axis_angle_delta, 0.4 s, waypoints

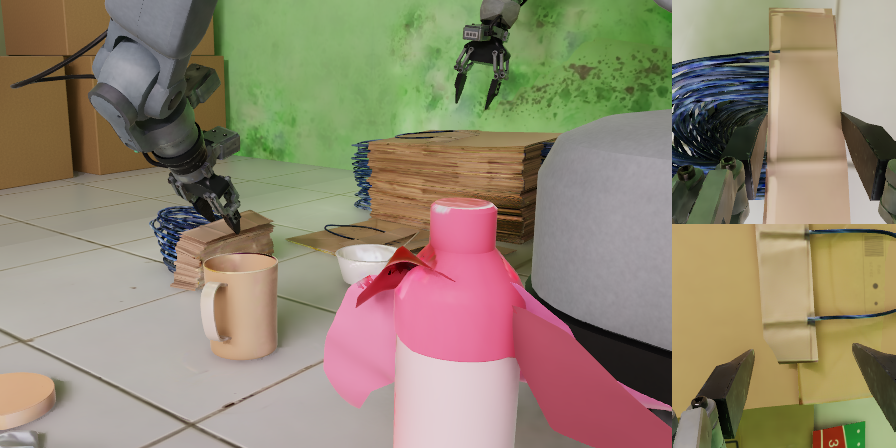R 574 -308 231, 7 30 -95, 96 25 14, 66. L 505 303 82, 38 -56 -74, -92 -34 -22, 47. Camera -418 817 325, 77 -60 -23, -62 -79 0

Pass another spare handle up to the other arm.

right position: 0.0 0.0 0.0; rotation: 0.65 0.05 -0.76 0.1; gripper: 6.6
left position: 0.0 0.0 2.0; rotation: 0.29 0.85 -0.44 0.1; gripper: 3.2
